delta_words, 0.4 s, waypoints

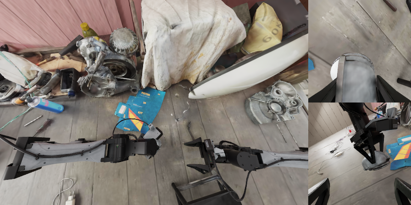R 146 507 -64, -100 8 4, 6 40 91, 86. L -8 581 -28, 51 86 1, 67 -40 -62, 45. Camera 713, -2 94 34, 100 2 0

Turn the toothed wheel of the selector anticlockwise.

R up 12 near 1 tipnear 1 tipleft 2 open 1 L left 14 up 32 near 11 tipaway 9 cw 12 tipright 15 close 45
